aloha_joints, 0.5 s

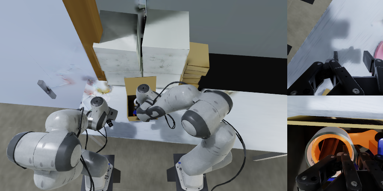R joints 15 14 23 -140 -12 152 43, 378 0 52, 0 0 -100, -10 99 0, 14. L joints -16 -15 7 -174 5 159 46, 292 249 63, 0 0 -100, 85 53 0, 48. Camera -94 10 1211, 46 -1 -89, -1 -100 0
[-0.275, -0.270, 0.119, -3.044, 0.086, 2.769, 0.796, 0.55, 0.263, 0.243, 0.393, -2.444, -0.207, 2.650, 0.745, 0.16]

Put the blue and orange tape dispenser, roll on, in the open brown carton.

[-0.275, -0.270, 0.119, -3.044, 0.086, 2.769, 0.796, 0.55, 0.283, 0.291, 0.366, -2.436, -0.250, 2.688, 0.777, 0.00]
